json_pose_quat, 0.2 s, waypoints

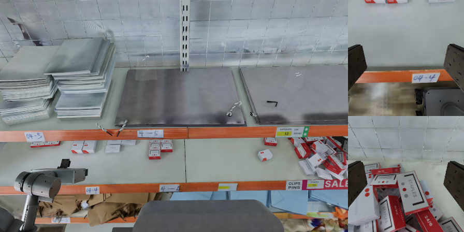R 507 -658 149, 88 11 -46, 12 -99 -3, 78. L 366 442 113, 55 -1 -83, -1 -100 0, 78. Camera -87 27 918, 68 2 -73, 0 -100 -3
{"right": {"position": [0.507, -0.658, 0.149], "rotation": [0.041, -0.854, -0.043, -0.517], "gripper": 0.078}, "left": {"position": [0.366, 0.442, 0.113], "rotation": [0.003, 0.957, -0.002, 0.289], "gripper": 0.078}}

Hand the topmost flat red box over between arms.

{"right": {"position": [0.506, -0.660, 0.148], "rotation": [0.041, -0.856, -0.039, -0.514]}}
